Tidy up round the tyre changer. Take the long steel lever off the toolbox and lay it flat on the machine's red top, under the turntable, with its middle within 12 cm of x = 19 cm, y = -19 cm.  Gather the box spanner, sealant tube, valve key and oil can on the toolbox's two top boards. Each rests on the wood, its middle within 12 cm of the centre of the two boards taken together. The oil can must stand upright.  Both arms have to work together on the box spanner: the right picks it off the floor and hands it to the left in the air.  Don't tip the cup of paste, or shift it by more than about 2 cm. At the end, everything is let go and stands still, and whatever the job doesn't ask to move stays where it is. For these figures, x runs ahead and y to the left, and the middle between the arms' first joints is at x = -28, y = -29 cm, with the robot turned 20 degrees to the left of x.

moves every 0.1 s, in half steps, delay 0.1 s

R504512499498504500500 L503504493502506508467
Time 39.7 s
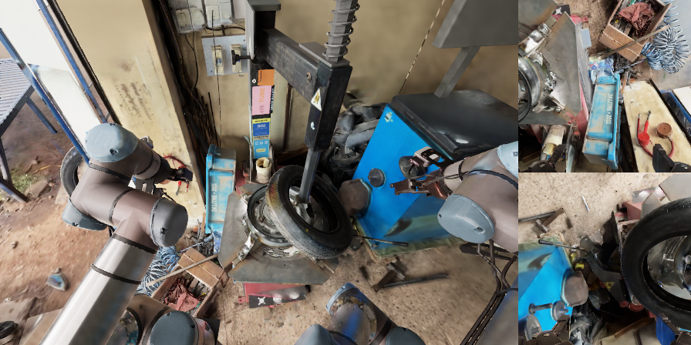C546 R617634356501588548400498507087 L433634367501588548400500503087

R506524501497508503500 L505506487502512516467
R512550499495514503500 L508510472507526531467
R518572500491520506500 L512510461513536542490
R525600501488528509500 L508498453527552556482
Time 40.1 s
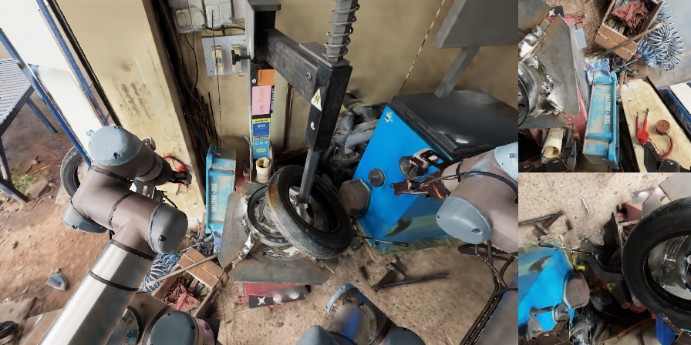C546 R617636355502588547400497510087 L434635366498587549400494507065

R531620499484534510500 L503486450541562563500
R534638498482540512500 L488462456554568560500
R536648498482544512500 L476444464565570553500
R538654498480546513500 L452424478574568537500
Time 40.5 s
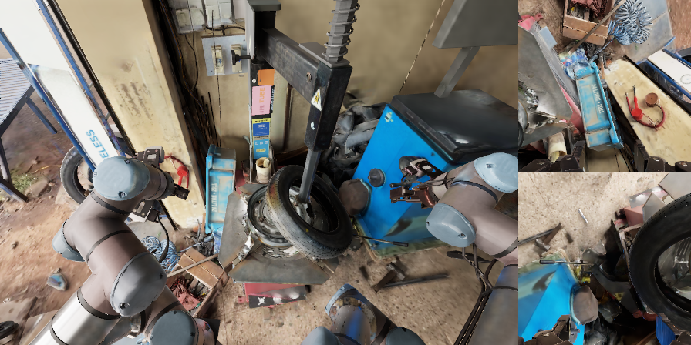C546 R621650355505591541403494523087 L434633359491578562410468528054

R538658498480548513500 L430412491578566520500
R536660498480548513500 L393412509580558499500
R536660496480548513500 L363414520578552481500
R536660496482548512500 L320434540569540462500
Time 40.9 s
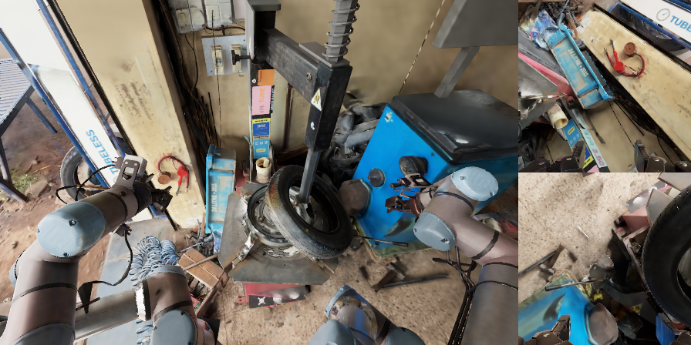C546 R626668355507594533410492542087 L427622357505553584423448538054

R536660494482548512500 L288454559561534450500
R536660494482548512500 L260484580548524440500
R533660493483548514500 L241512597537518436500
R533660493483548514500 L233544607526510435500
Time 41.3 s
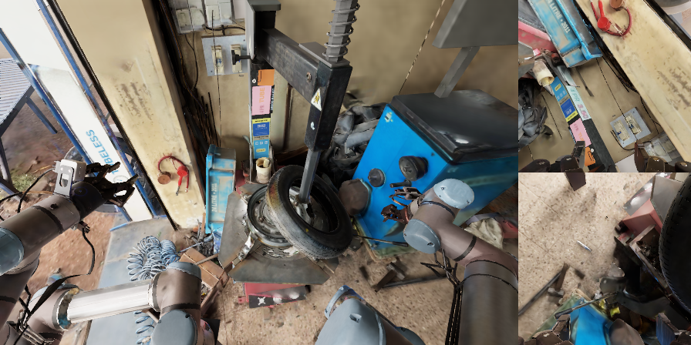C546 R630688355508597524421491560087 L403614362526526593420452536054

R533662493483548514500 L232566613518506434500
R533662491484548512500 L235590618512500436500
R533662491484550512500 L240608621509498439500
R532660489484550512500 L246624622503494442500
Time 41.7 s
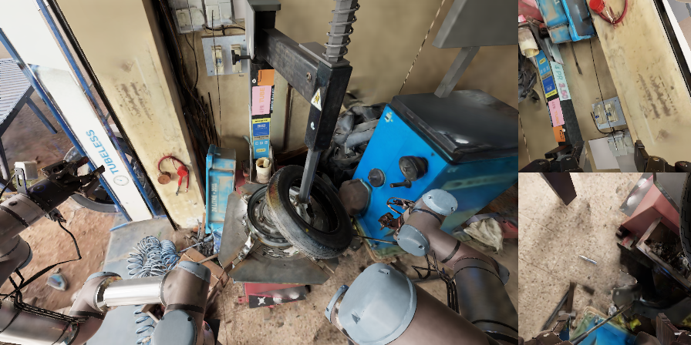C546 R634707354506599516435492575087 L371620375534509594411472535054

R530660489484550512500 L252638621500492445500
R530660487486550511500 L261652621496490446500
R530660487486550511500 L266660620495488448500
R530662485486550511500 L272672618491486451500
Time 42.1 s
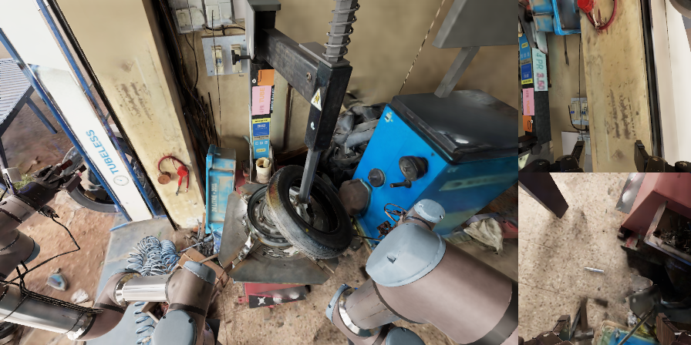C546 R638724353504599509450494586087 L344632387532501595406491532054

R528662486488550511500 L278680615489486451500
R525658484488548511500 L283690612486484454500
R523652485490548510500 L289696610484482456500
R521636485492542508500 L296704607480480457500
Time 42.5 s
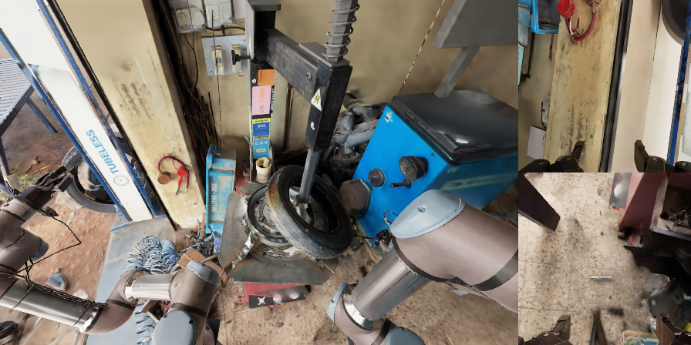C546 R642745352500600503471497596087 L313655403526498597404514526054

R517620486492538508500 L300708604479480460500
R514594489493530506500 L307716598475480461500
R512574491495524505500 L314720593473480461500
R513566493497522503500 L325722586469478462500
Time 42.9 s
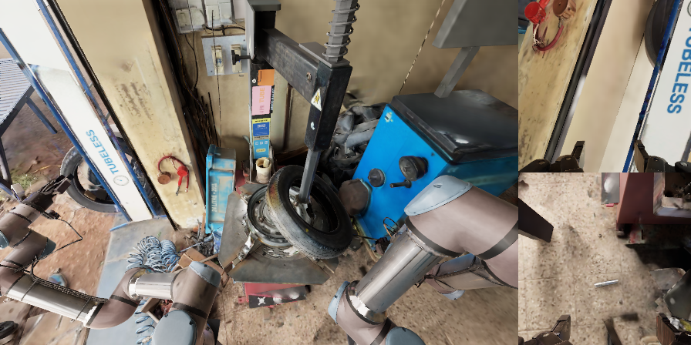C546 R643760350497600499487500599087 L288680415518503598407533516054

R513566493497522503500 L331730580467478462500
R514584491497528503500 L344740574465478461500
R516600488497532505500 L355748565461480462500
R518622488495540505500 L375758556458480458500
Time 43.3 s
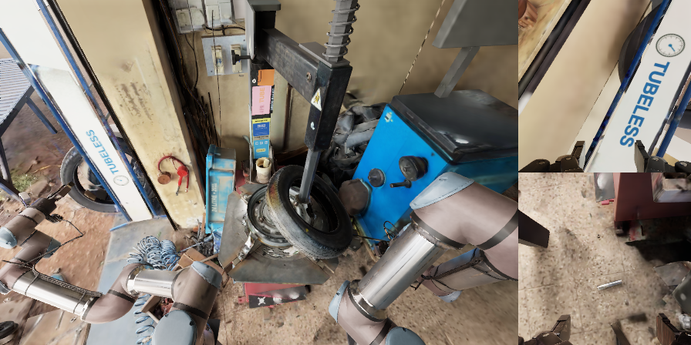C546 R645769349495600498497502600087 L267708425510514599413549502054

R519638485495544505500 L392764547456482457500
R521648483495548505500 L424772535450482452500
R521656483497550505500 L448776526448484448500
R520658481497552505500 L495780513443488439500
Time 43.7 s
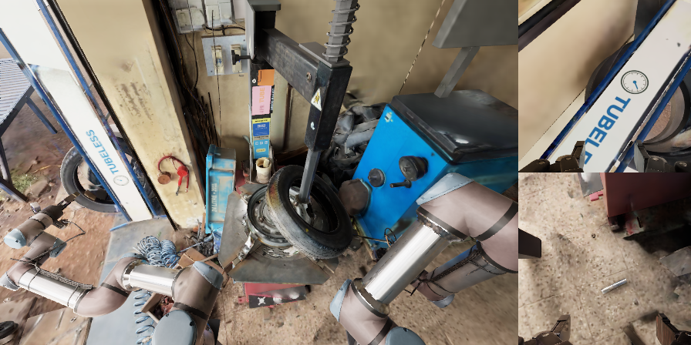C546 R647784347493600497514504599087 L253740431506530595424563485054

R520660481499552504500 L532782505442490431500
R520662481499552504460 L586772499439494421500
R520662481498552502460 L626760495440496413500
R520662481500552502460 L665742486439500409500
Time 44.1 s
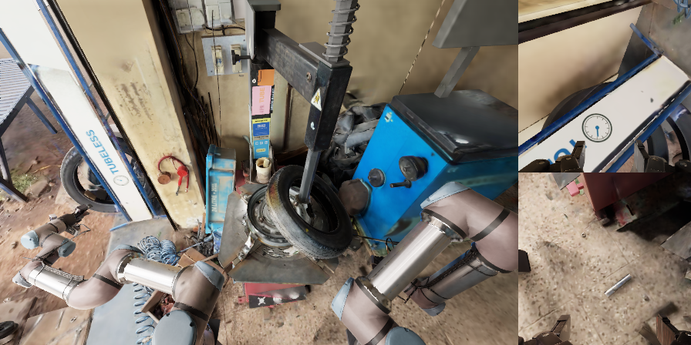C546 R650803345490600498535505594087 L254774433513549586444575465054

R518662482500552502490 L690726478438502407500
R518662480500552500468 L703708455434500408500
R518662480502554500483 L710698431430498407500
R518662480502554500493 L703674398426494414500
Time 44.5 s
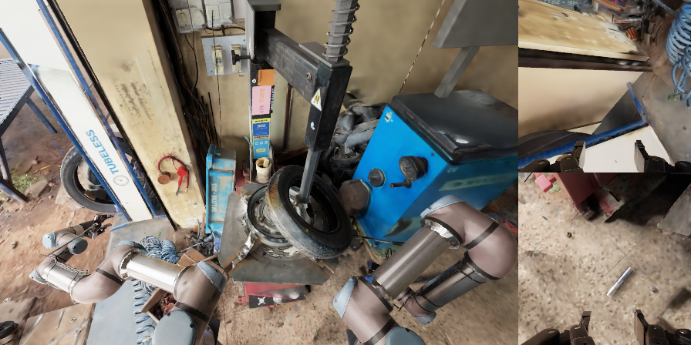C546 R652820344490599500552506585047 L272798431531560574470580447054

R518662480502554500493 L689642374423492423500
R518662480504554499500 L684610352424490433500
R518662480503554497500 L685588338423490441500
R516662480503554497500 L694562330425490449500
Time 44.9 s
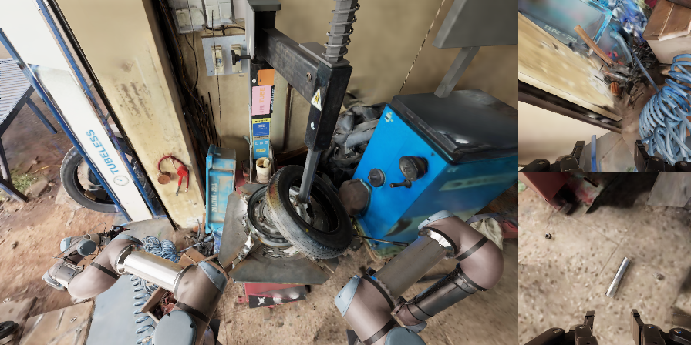C546 R654842341490599503572505570040 L299822416554566553501562421054

R516662480503552497500 L701544324426492455500
R516660480503552497500 L714526328430494460500
R516658480505552497500 L727514331430498462500
R514644480505548495500 L719506351437500467500
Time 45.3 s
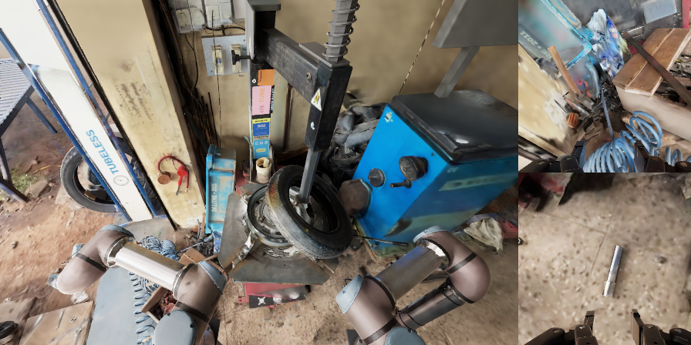C546 R657861339493600507585503552040 L323829396566567534514533407054

R513630483505542495500 L711500369444504469500
R509604486503534495500 L675496402456504475500
R508582488502526498500 L642496428467506479500
R505556493502518498500 L594496454479504486500
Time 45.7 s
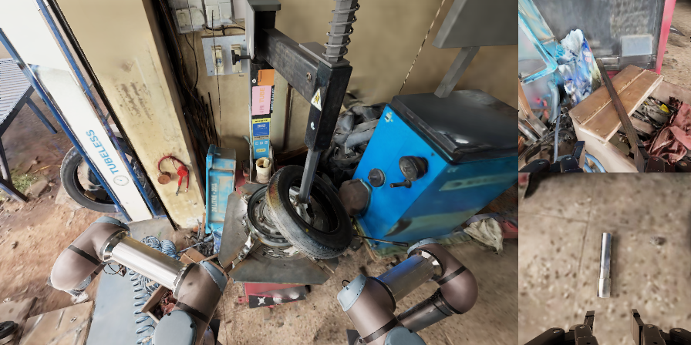C546 R658877337496599510593500536040 L348829379575564518516508402054

R503534495502512500500 L557496473488504490500
R502520498500506500500 L532496487493502495500
R502510498 L515496493
R502506500 L507498496
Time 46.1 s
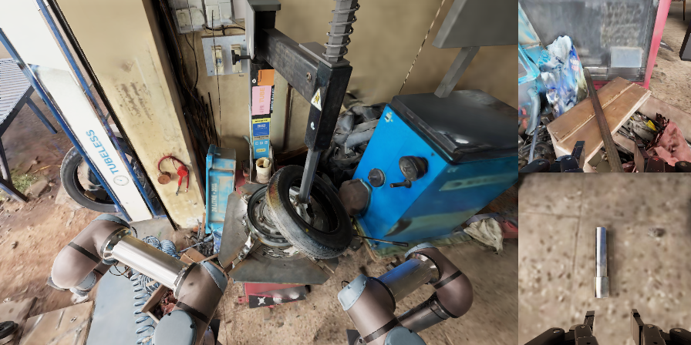C546 R659882336497599510595500531040 L356829375578562512515501401054

R500504498 L502498500
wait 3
R491512514 L513514503500494500500
R482524531 L528530504500488500500
R466550557500498500500 L555564508500478500500
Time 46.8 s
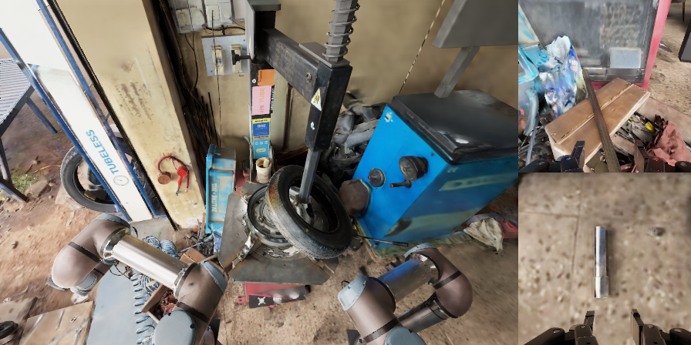C546 R659883336497599510595500530040 L357829375578562512515500401054

R452572580500496500500 L582596508500468500500
R451584583 L596614509500464500500
R454588578500494500500 L601622512500462500500
R461586564 L592612510500468498500
